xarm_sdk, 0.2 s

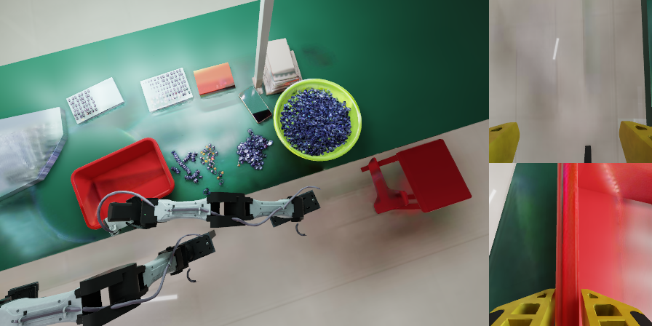R 223 365 74, 23 60 -76, 93 9 35, 16. L 38 648 220, -7 51 -86, 99 -8 -13, 69. Camera 65 -40 956, 19 -8 -98, -37 -93 0
right.set_servo_cartesian([222.6, 365.0, 73.6, 155.2, -32.7, 109.3])
right.set_gripper_position(142)
left.set_servo_cartesian([38.0, 647.9, 219.9, -171.6, -29.7, 81.5])
left.set_gripper_position(622)

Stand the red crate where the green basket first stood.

right.set_servo_cartesian([222.5, 358.4, 53.9, 156.1, -30.2, 108.2])
right.set_gripper_position(0)
left.set_servo_cartesian([38.0, 647.1, 220.4, -171.8, -29.8, 81.3])
left.set_gripper_position(612)
